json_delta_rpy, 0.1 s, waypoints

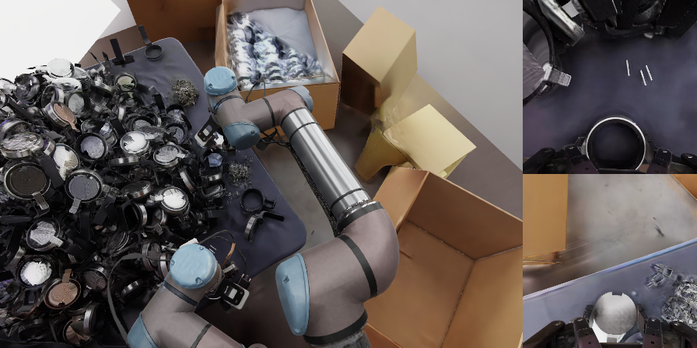R 828 78 10, 4 2 -100, -100 -6 -4, 56. L 405 154 9, 0 0 -100, 40 -92 0, 73. Camera 293 46 881, 43 -6 -90, -13 -99 0

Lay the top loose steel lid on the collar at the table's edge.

{"right": {"position": {"x": -1.7, "y": -0.6, "z": 1.0}, "rotation": {"roll": -0.2, "pitch": 0.0, "yaw": -0.2}, "grip": 0.54}, "left": {"position": {"x": 0.0, "y": 0.3, "z": -0.1}, "rotation": {"roll": -0.1, "pitch": -0.1, "yaw": 0.1}, "grip": 0.57}}
